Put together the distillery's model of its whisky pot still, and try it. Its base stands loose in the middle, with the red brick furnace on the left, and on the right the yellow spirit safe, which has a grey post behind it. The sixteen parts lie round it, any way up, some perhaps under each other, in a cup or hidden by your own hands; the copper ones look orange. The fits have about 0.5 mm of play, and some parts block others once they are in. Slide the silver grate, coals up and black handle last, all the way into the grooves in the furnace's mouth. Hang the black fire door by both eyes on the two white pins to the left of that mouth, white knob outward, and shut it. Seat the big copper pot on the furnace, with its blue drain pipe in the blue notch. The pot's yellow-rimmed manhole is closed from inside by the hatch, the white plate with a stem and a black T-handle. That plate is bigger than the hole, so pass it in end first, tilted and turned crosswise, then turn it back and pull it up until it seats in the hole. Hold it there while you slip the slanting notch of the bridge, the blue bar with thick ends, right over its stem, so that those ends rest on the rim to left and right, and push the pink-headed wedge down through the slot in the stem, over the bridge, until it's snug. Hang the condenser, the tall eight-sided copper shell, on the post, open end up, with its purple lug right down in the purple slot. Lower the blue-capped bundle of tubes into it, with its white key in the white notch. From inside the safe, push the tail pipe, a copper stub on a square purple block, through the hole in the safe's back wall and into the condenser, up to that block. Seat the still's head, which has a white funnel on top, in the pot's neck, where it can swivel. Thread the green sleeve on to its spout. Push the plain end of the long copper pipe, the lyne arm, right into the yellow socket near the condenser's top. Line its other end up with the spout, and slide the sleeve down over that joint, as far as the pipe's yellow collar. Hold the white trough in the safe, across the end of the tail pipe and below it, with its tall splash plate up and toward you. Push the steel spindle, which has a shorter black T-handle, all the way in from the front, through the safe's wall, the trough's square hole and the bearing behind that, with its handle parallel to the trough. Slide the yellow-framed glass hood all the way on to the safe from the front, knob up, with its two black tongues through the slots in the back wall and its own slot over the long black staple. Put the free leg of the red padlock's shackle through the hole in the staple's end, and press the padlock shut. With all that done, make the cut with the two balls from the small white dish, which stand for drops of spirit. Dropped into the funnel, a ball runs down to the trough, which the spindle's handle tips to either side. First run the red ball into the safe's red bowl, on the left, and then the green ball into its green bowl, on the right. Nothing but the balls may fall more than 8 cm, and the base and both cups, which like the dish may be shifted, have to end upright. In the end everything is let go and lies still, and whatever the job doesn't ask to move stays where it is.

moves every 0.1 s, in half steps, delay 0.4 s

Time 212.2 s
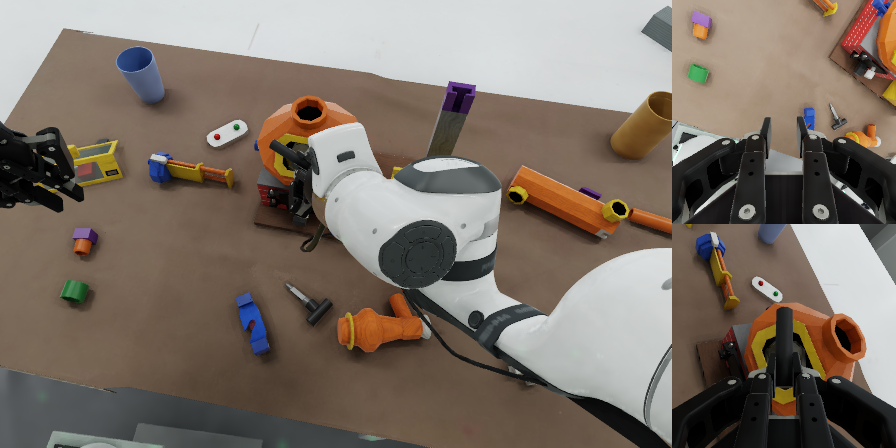C563 R487644351461559571548448570017e575566228 L418621318525597506591475534027e345580211

R509490503507476484490
R509490503507476484490
R511490502508478488490
R511488502509478492490
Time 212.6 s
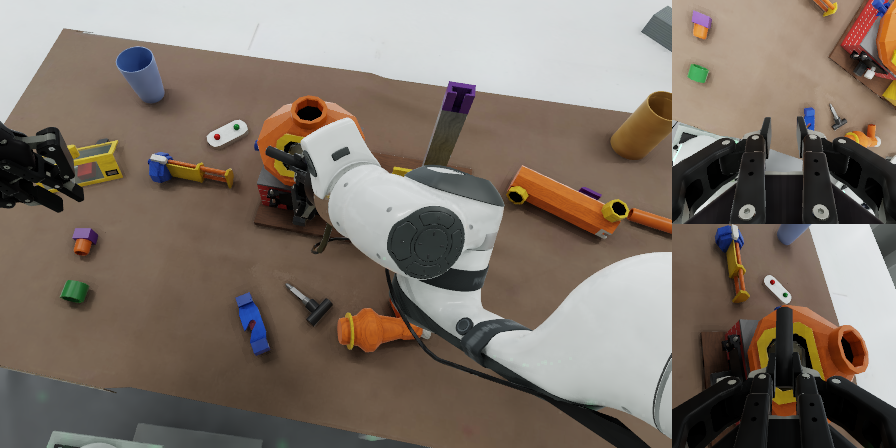C563 R486644350459561567535442574017e577566228 L418621318525597506591475534027e345580211

R514488499513482502490
R516486499516482509490
R516488499516486511490
R514490497516488509490
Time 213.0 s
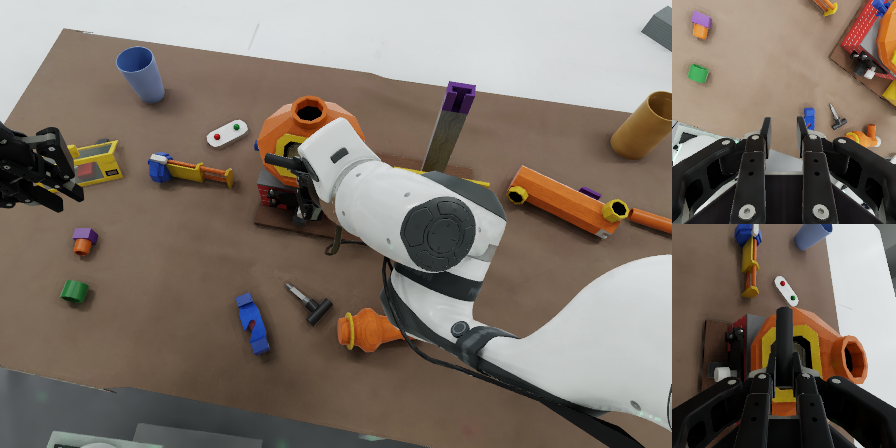C563 R486644348456563564518437575017e579565229 L418621318525597506591475534027e345580211

R508490501511492506490
R503488506507496503490
R503488514
R505486517
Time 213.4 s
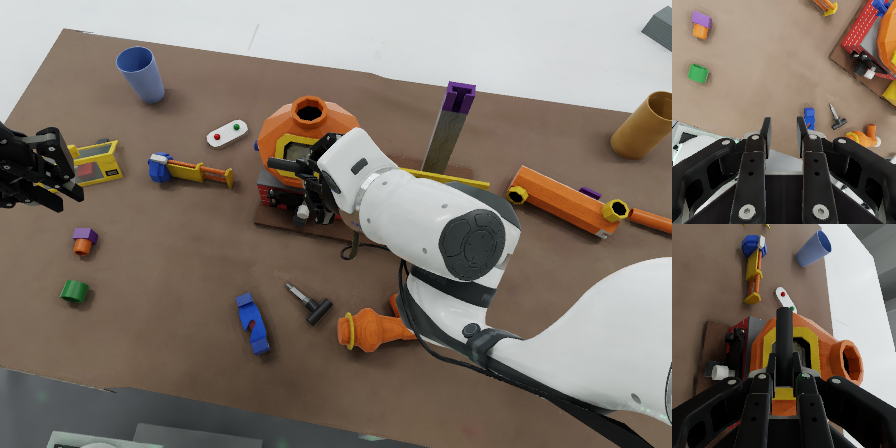C563 R488644347447557563514433573017e580565229 L418621318525597506591475534027e345580211

R505486517
R505486517
R505488515
R503490514
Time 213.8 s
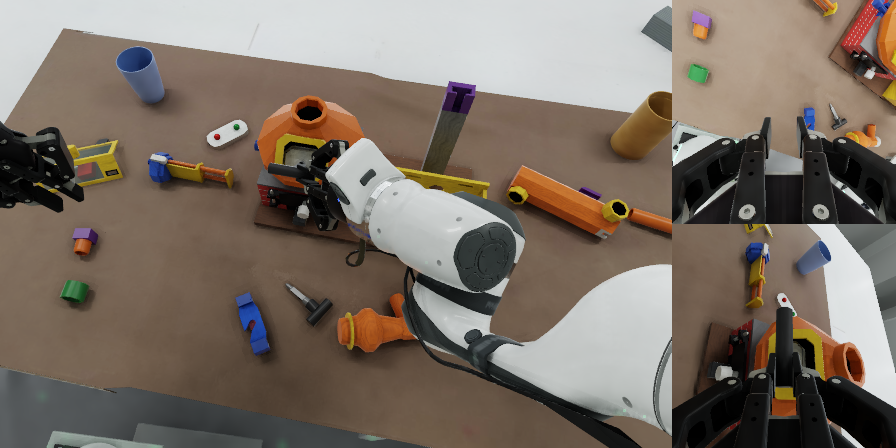C563 R488644345444555563513431572017e578565228 L418621318525597506591475534027e345580211

R498494511
R495496507
R495498505
R497500505
R497502505
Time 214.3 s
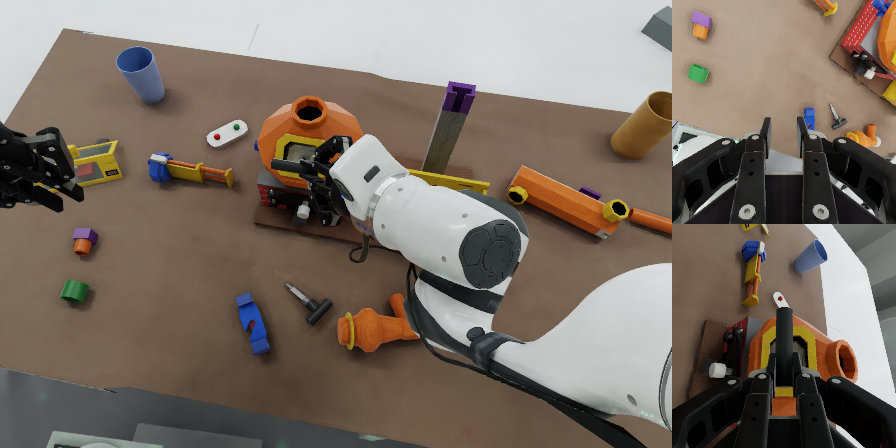C563 R489643346445554563513430570017e579565228 L418621318525597506591475534027e345580211

R499504504
R499504504
R498506502
R498506502
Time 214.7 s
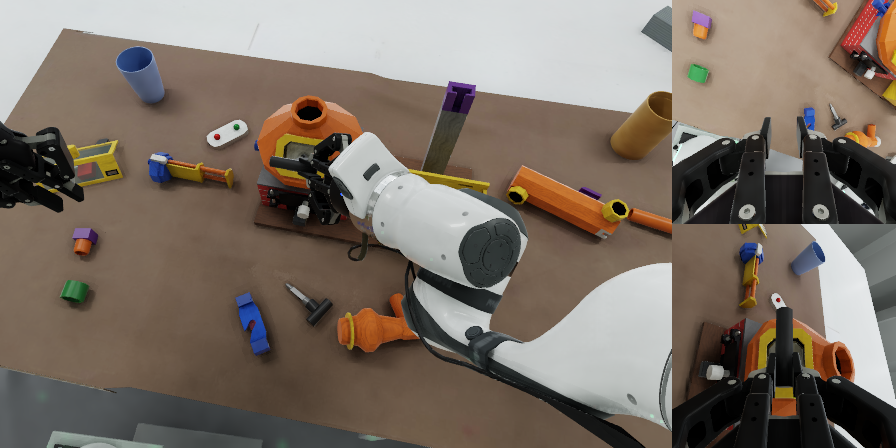C563 R489642347444553564513430570017e579565228 L418621318525597506591475534027e345580211

R498506502
R498506502
R498504502
hold
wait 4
